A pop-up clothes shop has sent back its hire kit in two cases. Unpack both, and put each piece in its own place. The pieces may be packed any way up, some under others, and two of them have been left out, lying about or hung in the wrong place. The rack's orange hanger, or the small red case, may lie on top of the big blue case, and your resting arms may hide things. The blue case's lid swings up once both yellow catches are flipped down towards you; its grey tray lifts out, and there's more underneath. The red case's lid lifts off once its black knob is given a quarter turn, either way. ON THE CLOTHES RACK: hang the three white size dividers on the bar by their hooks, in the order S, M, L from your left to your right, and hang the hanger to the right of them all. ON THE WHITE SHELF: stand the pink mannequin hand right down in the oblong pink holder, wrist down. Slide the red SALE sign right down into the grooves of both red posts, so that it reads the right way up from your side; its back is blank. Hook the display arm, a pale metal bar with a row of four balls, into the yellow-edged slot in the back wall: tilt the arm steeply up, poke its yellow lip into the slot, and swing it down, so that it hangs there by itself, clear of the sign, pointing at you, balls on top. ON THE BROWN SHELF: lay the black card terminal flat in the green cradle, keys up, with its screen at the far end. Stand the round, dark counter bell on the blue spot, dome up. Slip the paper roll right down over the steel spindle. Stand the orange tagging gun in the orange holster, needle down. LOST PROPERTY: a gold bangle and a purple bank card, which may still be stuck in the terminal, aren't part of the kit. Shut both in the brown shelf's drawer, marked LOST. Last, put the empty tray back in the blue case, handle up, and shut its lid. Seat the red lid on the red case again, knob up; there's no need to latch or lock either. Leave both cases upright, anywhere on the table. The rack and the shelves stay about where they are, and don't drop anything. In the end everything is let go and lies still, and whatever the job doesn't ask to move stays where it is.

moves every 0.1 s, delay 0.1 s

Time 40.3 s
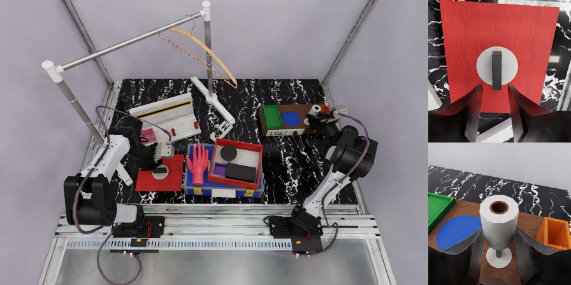C560 R611708414469496595595498531037 L445720351549587501504499400032

hold
hold
R501498501
R501498501
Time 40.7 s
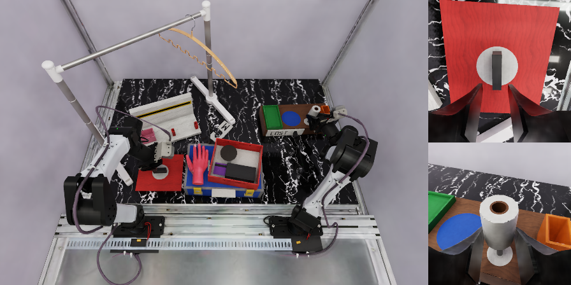C560 R611709414469497595595499531037 L445720351549587501504499400032

R501498501
R500498501
R500498500
R500498500
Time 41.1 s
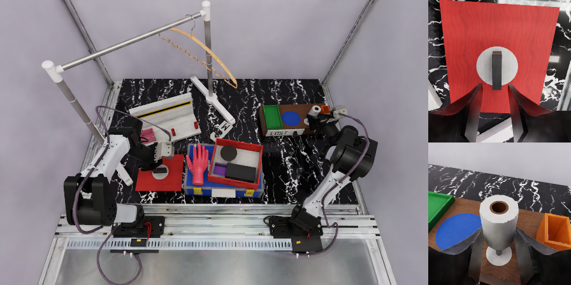C560 R611709414470497595595499530037 L445720351549587501504499400032

R499498500
R499498500
R499498500
R499498500
R499498500
R499498500
R500498500
R500498500
R500498500
R500498500
R500500500502499499490
R500503500
R500506500
R500511500500499499490
R500514500
R500516500
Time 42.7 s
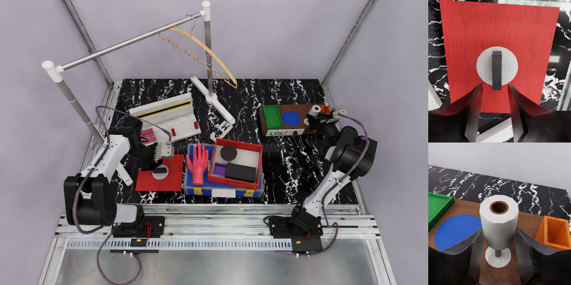C560 R611709414470495595595497530037 L445720351549587501504499400032

R500516500
R500514500
R500513500499500499490
R500513500
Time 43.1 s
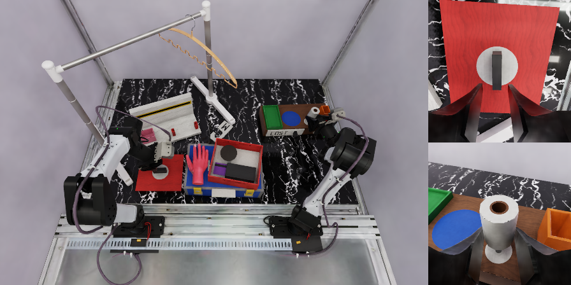C560 R611712414470496595595498530037 L445720351549587501504499400032

R500512500
R500514500498500499490
R501515500
R501514500
